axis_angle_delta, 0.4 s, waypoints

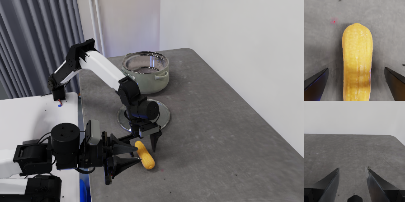R 260 -309 202, 98 -4 -21, -4 -100 0, 35. L 313 -163 25, 7 -39 -92, -98 -20 2, 79. Camera 199 -708 692, 21 77 -61, 97 -26 0

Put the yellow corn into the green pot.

right position: 0.0 0.0 0.0; rotation: -0.19 0.78 -0.59 0.1; gripper: 3.5
left position: 0.2 -0.4 -0.7; rotation: -0.07 -0.31 0.95 1.3; gripper: 0.1
